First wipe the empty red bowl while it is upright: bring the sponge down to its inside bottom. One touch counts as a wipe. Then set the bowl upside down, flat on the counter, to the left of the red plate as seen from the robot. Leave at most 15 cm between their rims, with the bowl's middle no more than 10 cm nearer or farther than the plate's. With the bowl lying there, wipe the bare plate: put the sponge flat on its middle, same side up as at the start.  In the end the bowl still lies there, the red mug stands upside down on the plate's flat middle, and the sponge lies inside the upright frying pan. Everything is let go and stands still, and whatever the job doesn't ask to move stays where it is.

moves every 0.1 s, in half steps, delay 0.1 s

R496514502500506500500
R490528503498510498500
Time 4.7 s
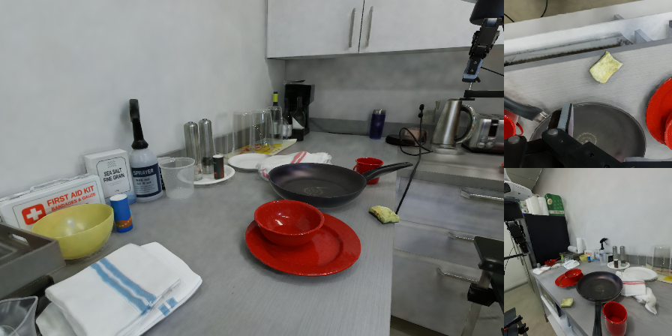C518 R614500396484599500438490422084e698441301

R481554506498522496500
R473576510499530494500
R471584512499532494500
R473590514499534492500
R475592516497536492500
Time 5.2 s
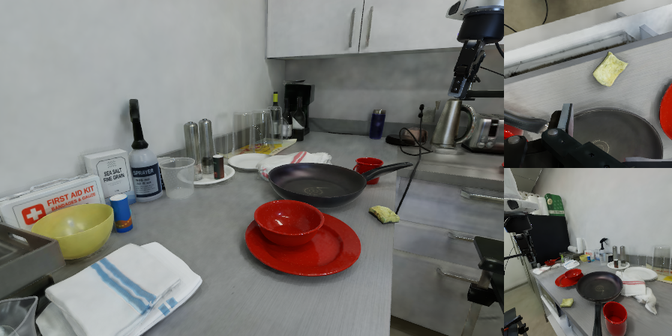C518 R609512397487599501427491433084e694439304

R475592516497538492500
R483566513499530494500
R481566512498530496500
R479570512498532496500
R475580514496536496500
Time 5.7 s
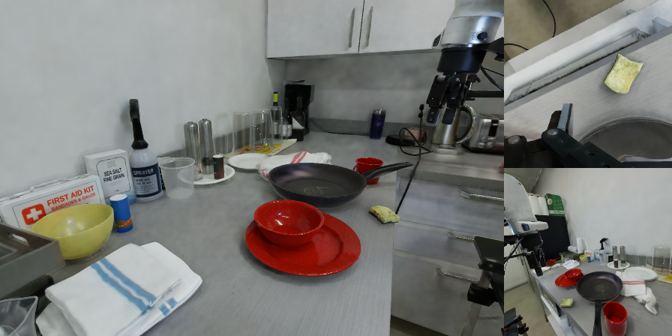C518 R604527399491600502415494448084e686435308

R481564510496528496500
R479568512496530496500
R477572514496532496500
R473584514497536494500
R479566510496528496500
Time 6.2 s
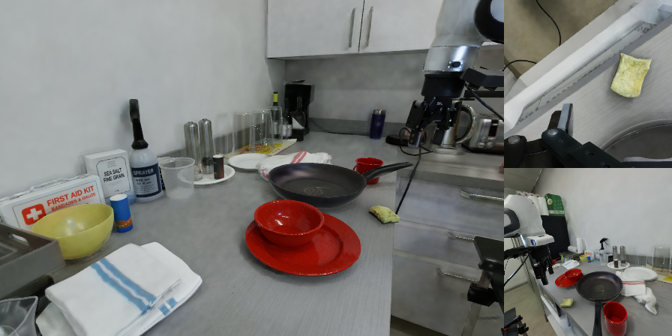C518 R600540401495600502407496464084e677432314

R479570512497528494500
R477574514496532496500
R472582518497536494500
R479564514496528496500
R475566516496522496500
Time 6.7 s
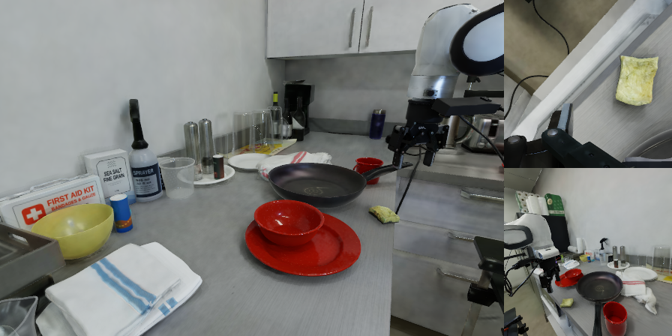C518 R596554402499600501402499481084e666430323

R470560517498518498500
R468558519498516498500
R470554519498514498500
R472546518498512498500
R481528516498508500500
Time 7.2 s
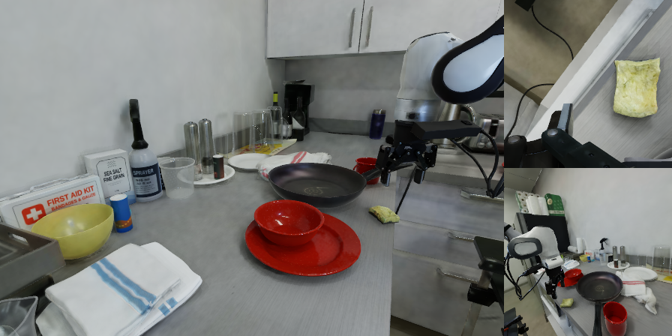C518 R592565403500600501401500489084e657431331

R483522515498506500500
R485516515
R483516513
R483516511
R483516509
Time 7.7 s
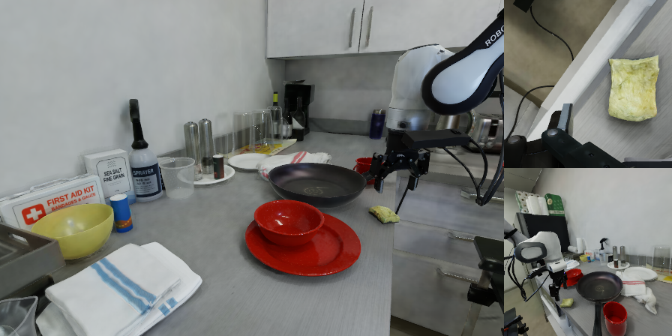C518 R590569404501600500401501490084e653431336

R483516509
R485516509
R487510509
R489506507
R491500507
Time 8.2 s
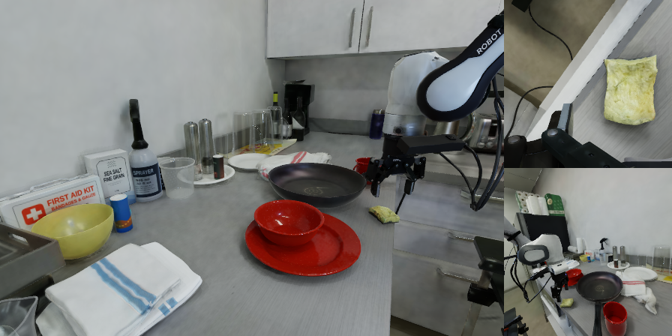C518 R589572405501600500401501490084e650432338

R492498505
R492498505
R492498503
R494498503
hold
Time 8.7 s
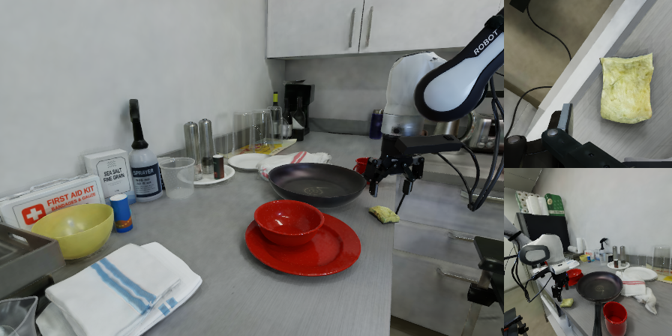C518 R587571405500600500400500491084e650432338

hold
hold
hold
hold
hold
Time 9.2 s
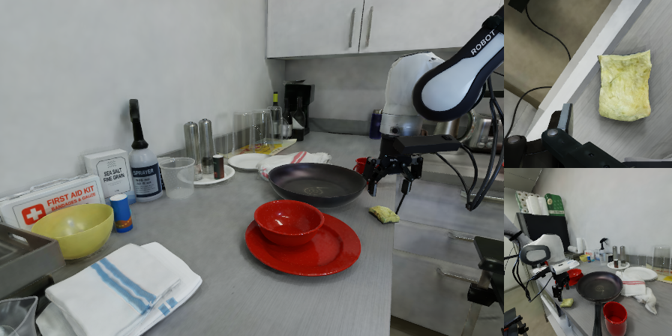C518 R587572405500600500400500491084e649433339

R498518498500494500500
R496536500500490500500
R496534502500490500500
R496542504500490500493
R496540504502490502493
R495538506502490502495
R495534506502492502500
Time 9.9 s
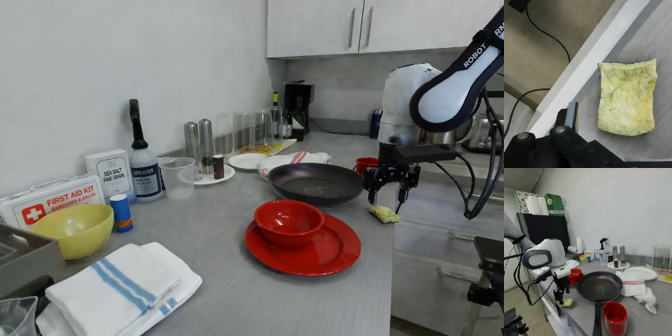C518 R587578405501600499401501488077e645434343

R496528504502492502500
R496522504502494502500
R496518504502494502500
R498518504502494502500
R497520506
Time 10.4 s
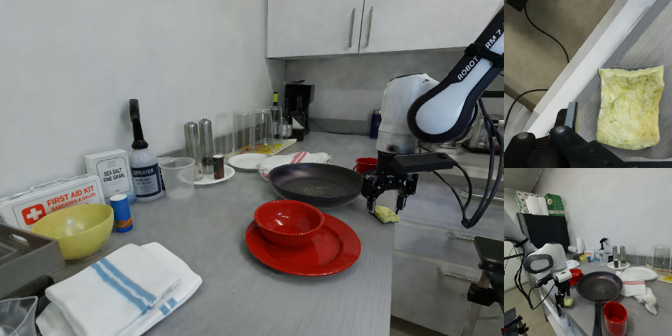C518 R587583405501600499401501487077e643436345

R498516504
R498512504
R497506506
R497502506
R497500506
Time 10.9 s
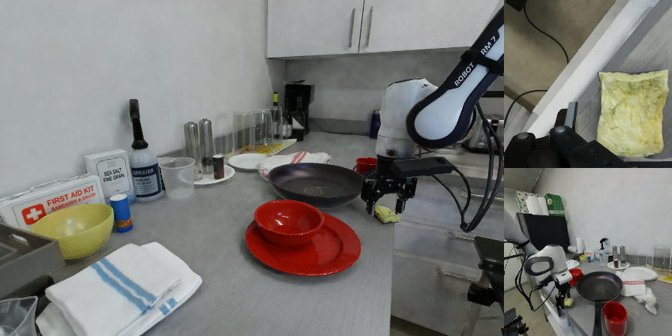C518 R587585405501600499401501487077e641436347

R498500504
hold
hold
hold
hold
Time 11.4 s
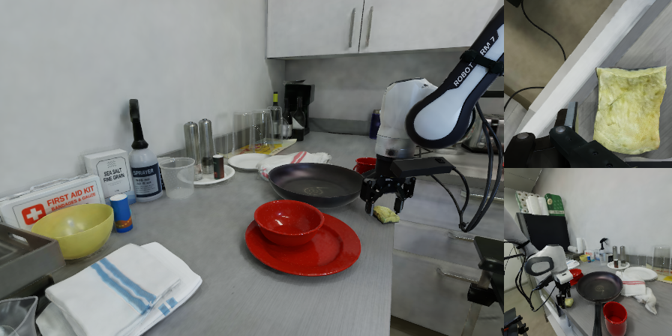C518 R586585406500600500401500485077e641436347

hold
hold
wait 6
R500500498500500500460
R500498498500500500460
R500498498500500500460
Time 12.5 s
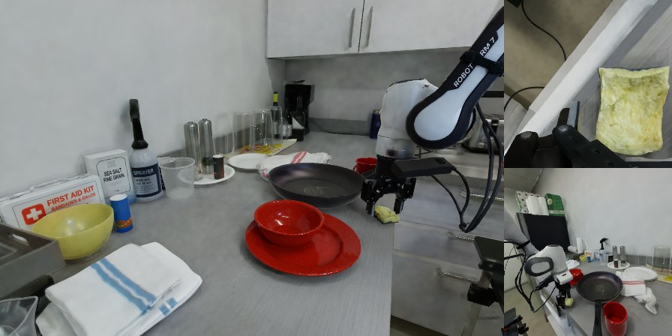C518 R586585406500600500401500485065e641436347

R500498500500500500460
R500498500500500500460
R500498498500500500460
R500498498500500500460
R500498498500500500460
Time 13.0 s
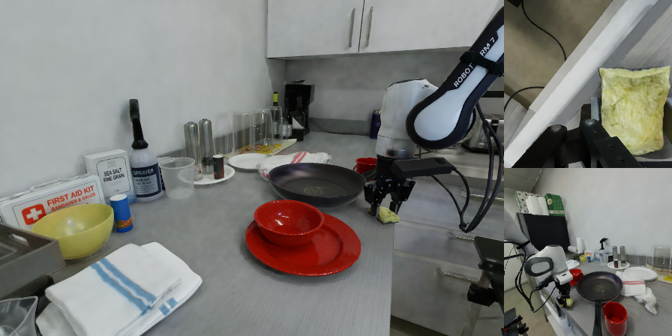C518 R586585406500600500401500485046e641436347

R500498498500500500460
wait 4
R500484500
R500468500
R500428500
R502392496
R487376491498494498490
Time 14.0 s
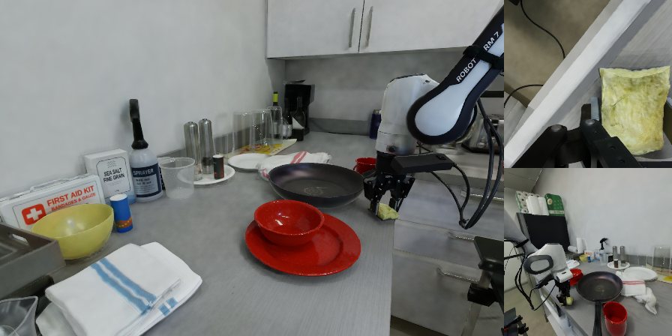C518 R586579406500600500401500485046e644435344

R469374487498488498490
R443406481498478498490
R424442475498472498490
R418472475498470498490
R412492476498468496490
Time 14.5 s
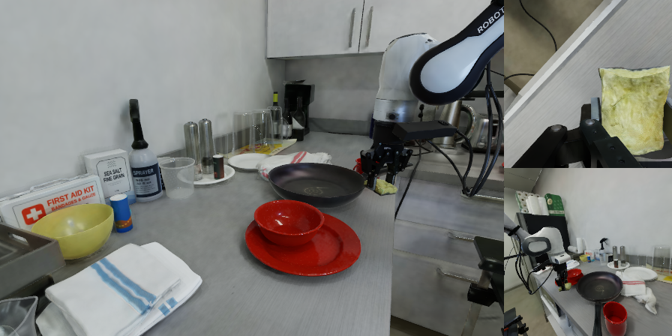C518 R576562402498600501404499472046e651432335

R407502480496468496490
R401508483497466494490
R422510493497476494490
R420512493497474494490
R416512493497472494490
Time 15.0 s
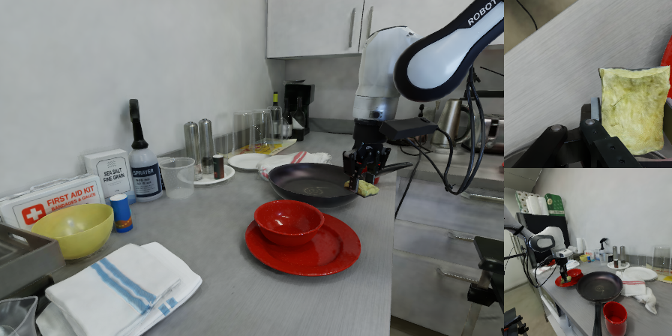C518 R562561396498600501411499455046e645433337

R405510488497468494490
R422510493499476494490
R418510491499474494490
R416510493499472494490
R407510490499468494490
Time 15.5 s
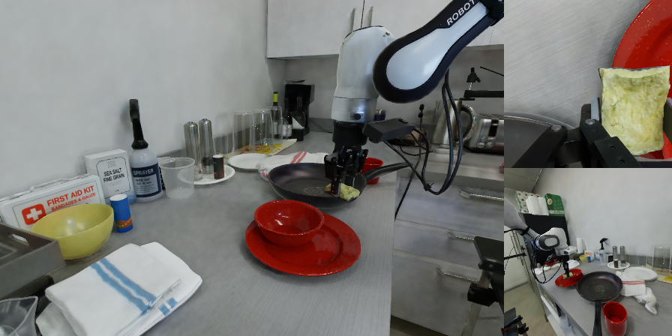C518 R548561392498600501420498440046e638435340

R422510495499474494490
R418512495501474494490
R414512495501470494490
R404512492501466494490
R422512495501474494490
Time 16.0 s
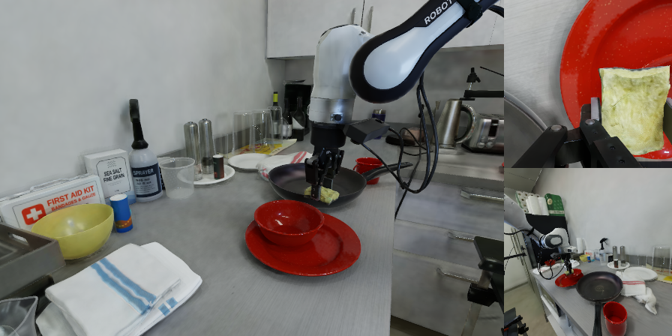C518 R534561388497600500432498427046e630439343

R420524497501474494490
R418534497501472492490
R430534500501476492490
R440556501501482494490
R451572506501486494490
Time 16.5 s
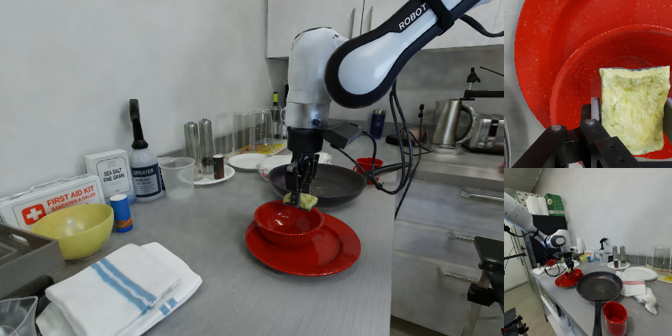C518 R522564384498600499444498417046e622444345

R465566509503490494490
R471568514502494496490
R477564514
R481558514
R483550515
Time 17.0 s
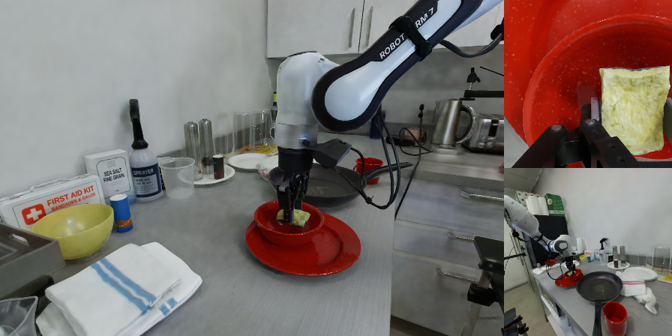C518 R520574384500600499447499415046e616449348

R482544517
R484538517
R484534517
R484528517
R486526517
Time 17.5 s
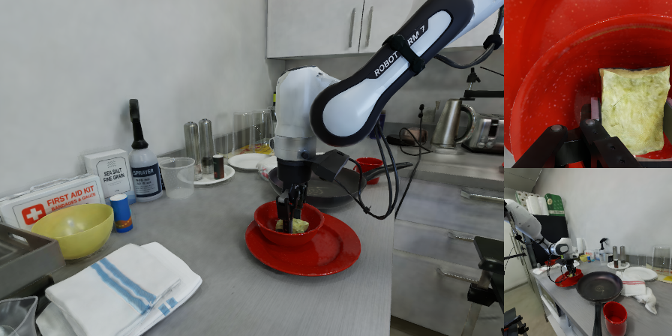C518 R519579383500600498447499415046e614451350

R486526517
R486526517
R487528515
R487526515
R487524515
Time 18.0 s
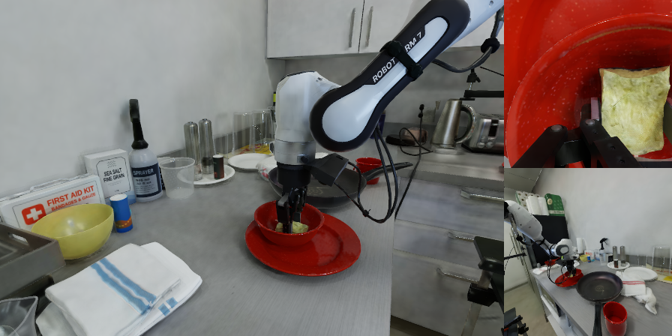C518 R519581384500600498447499415046e613452350

R487520515
R487516515
R487516515
R487514515
R487514513
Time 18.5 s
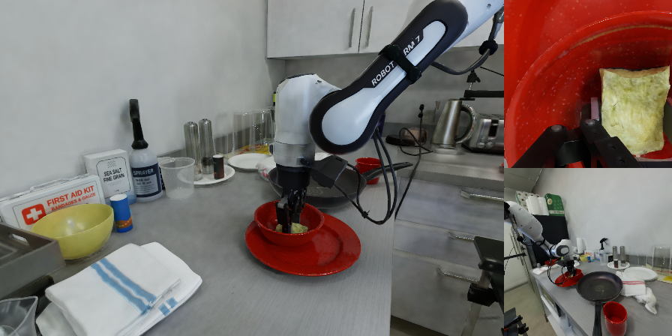C518 R519582384500600499448499415046e612453351

R491512509
R494508503
R498504502
hold
hold
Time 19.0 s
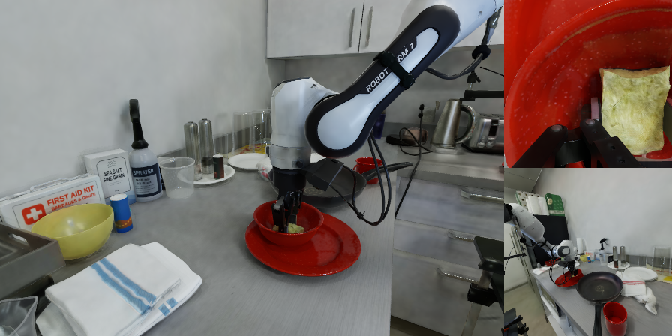C518 R517584386500600500447500415046e612454351

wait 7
R502484498
R502468498
R502426496
R505382492
R511364467
R518362437
R524398408
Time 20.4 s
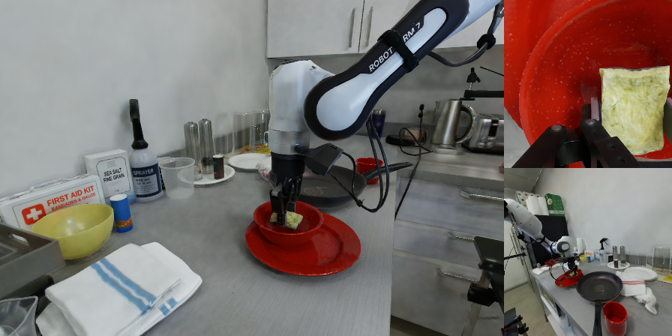C518 R516571385500600502448502415046e615450348

R532436390
R540466385
R540480411
R538480415
R534478415
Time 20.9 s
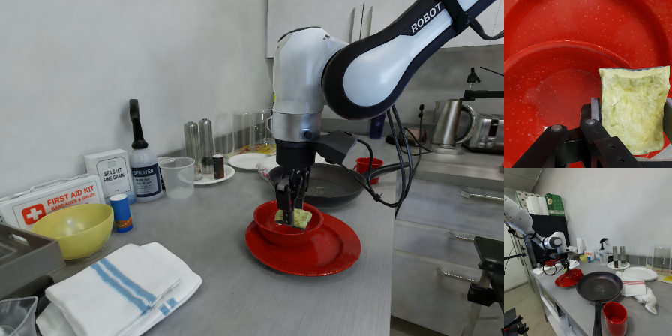C518 R518565368502600501448502415046e620444341

R533478402
R530476414
R530476412
R532476410
R532476404
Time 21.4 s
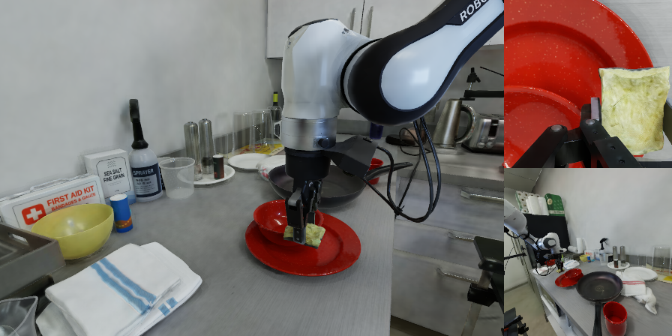C518 R520565353502600501448502415046e622442337

R529478418
R529484416
R530490414
R529494420
R528518428
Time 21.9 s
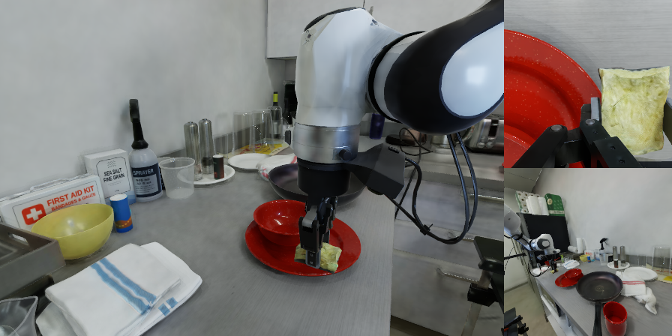C518 R523566337502600501448502415046e624440333

R525536442
R523530464
R516540481
R509542493
R504544498
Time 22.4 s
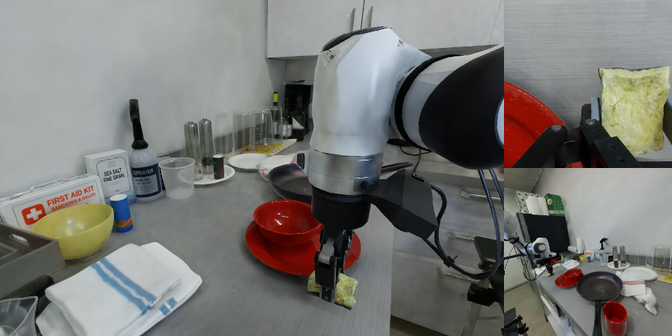C518 R526574330501600500447501415046e622441331

R504536500
R504530502
R502522504
R502516502
R502512502
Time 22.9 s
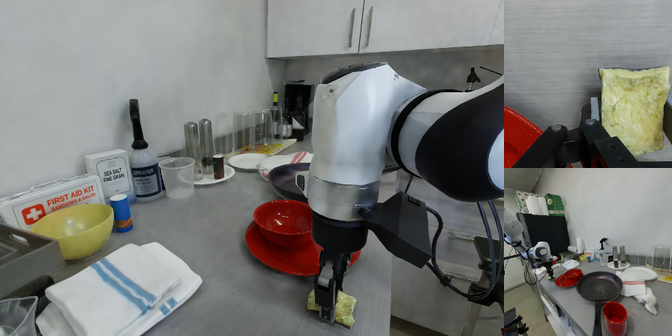C518 R526582330502600499447500415046e618443333

R502508502
R502506502
R502504502
R502504502
R502502502
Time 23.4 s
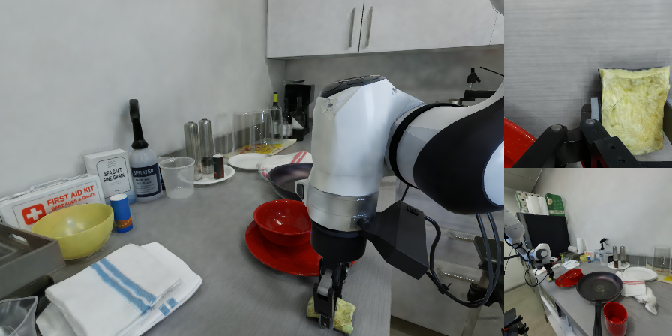C518 R526585330502600499447500415046e616445333

hold
R502496502502500502522
R502496502502500502522
R502496502502500502522
R504496502500500502515
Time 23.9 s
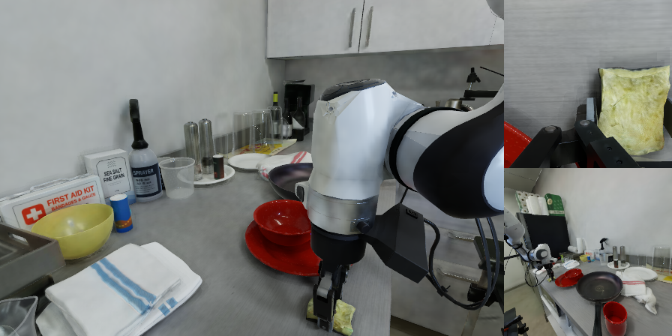C518 R526585330501600500447500415061e616445333

R504494500500500502507
R504494500
R504494500
R504492500
R504492500
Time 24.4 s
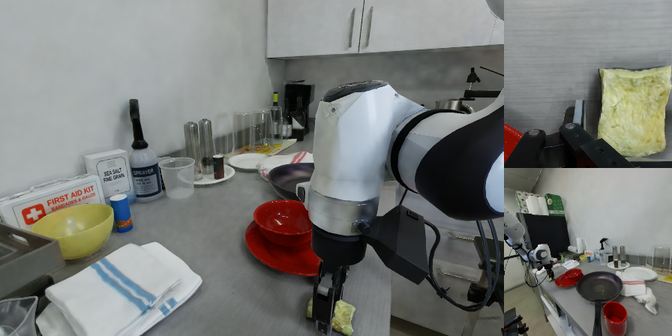C518 R526586330500600500447500415067e616445333

R504492500
R504494500
R502496500
hold
hold
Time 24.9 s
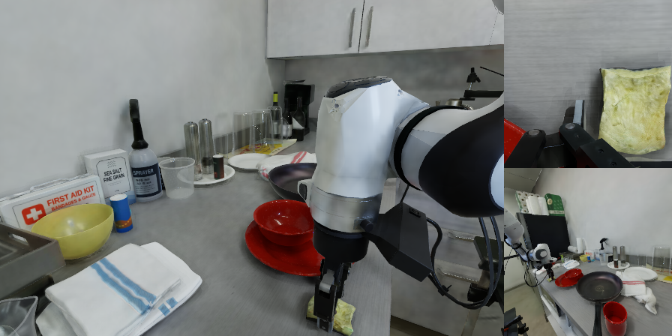C518 R526584330500600500447500415067e618444333

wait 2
R500470500
R500438500
R500396504500500498500
R500364504502498496500
R484380527509496491492
R470410548517496487492
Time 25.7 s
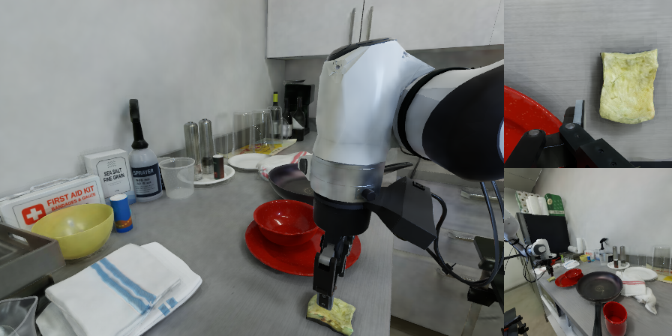C518 R525569332500600502446502416066e623440331

R463448555517496485494
R452484568521498484490
R441502577526500480490
R432512584528500478493
R436516563521500484500
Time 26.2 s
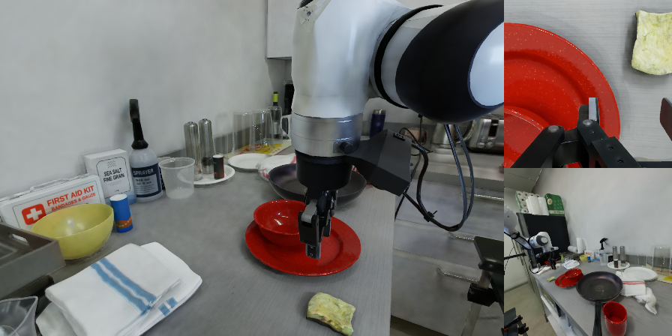C518 R521560344508598516449518416049e622441331

R432518564523500484491
R436514567526500482490
R436510567526502482491
R438510561523502484500
R448512544517502489500
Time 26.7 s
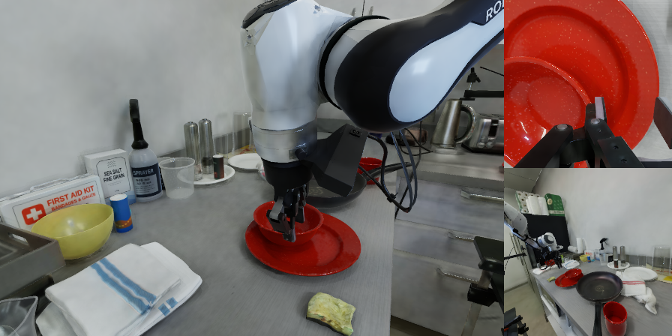C518 R513560355517594528452533419040e612448333

R457518538515502491495
R465520535513502491495
R471520534513500491500
R471520532513500493500
R473520528511500493500
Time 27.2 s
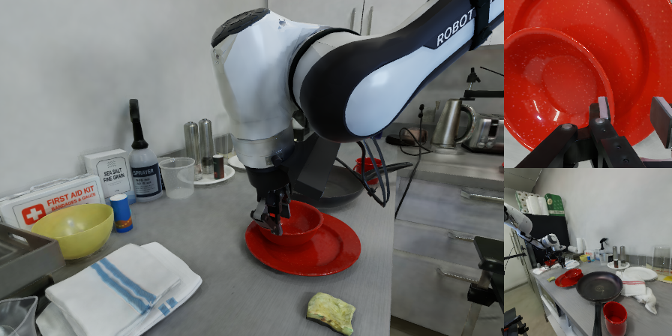C518 R509562361520592534453539421035e606453333

R476518524511500493500
R478518524510502495500
R478516524510500495500
R480516520508500495500
R481514514506500495500
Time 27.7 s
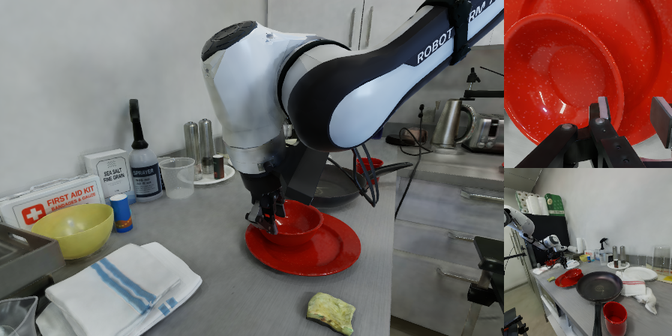C518 R508563364522590537454543422035e604455333

R483512511506500497500
R485510509506500497500
R487508507506500497500
R487508507506500497500
R488510505
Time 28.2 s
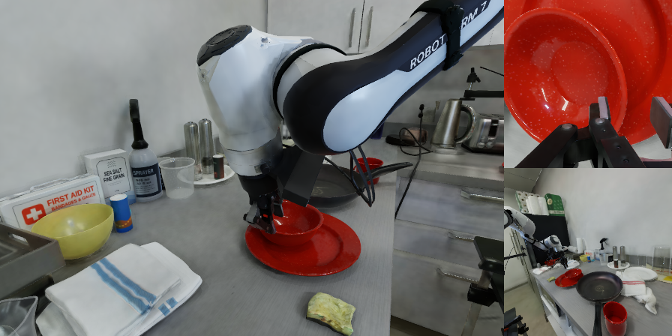C518 R507564365523590538455544423035e602457333

R490508503
R494506503
hold
hold
R502496500
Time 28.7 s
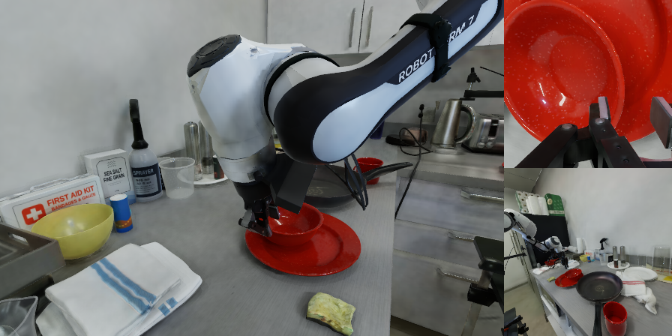C518 R505565366524589540455546424035e600459333

R504496498
R504498498
R504498498
R504498498
R504498498
R504498498
R504498498
R507516507
R511530513
R511532513
R509538517
R503540516
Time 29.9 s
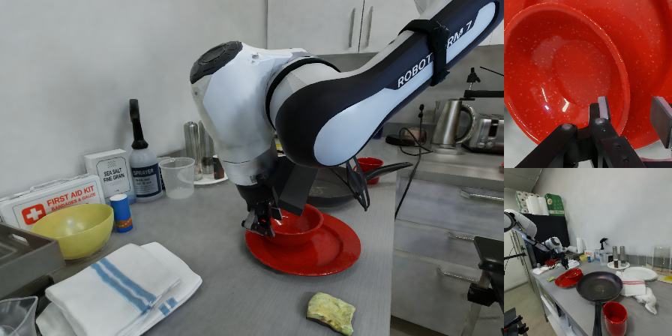C518 R507567367525588540455547424035e600459333

R501540516
R499540516
R497536514
R495530512
R495528512
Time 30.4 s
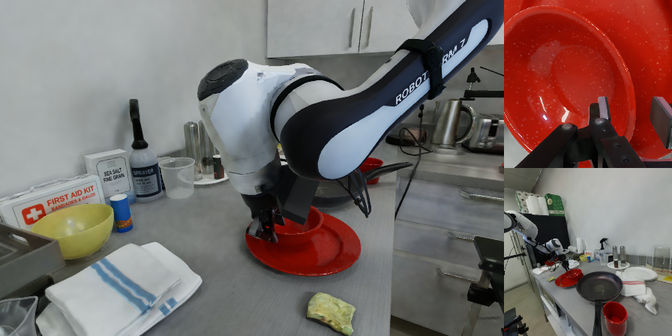C518 R509572369525588540455547424035e600460334

R495530512
R495530512
R493526509
R493522507
R492518505
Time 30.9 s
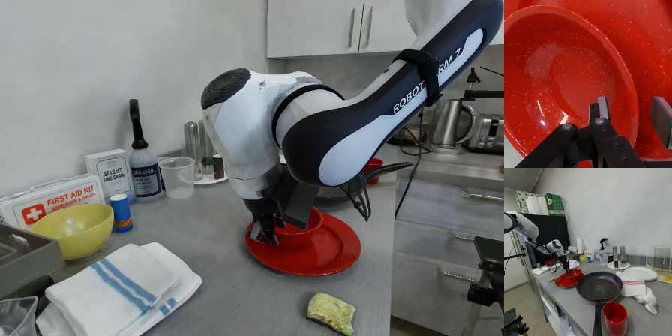C518 R509574370525588540455547424035e599460334

R492516505
R492516505
R492516505
R494514505
R496510504
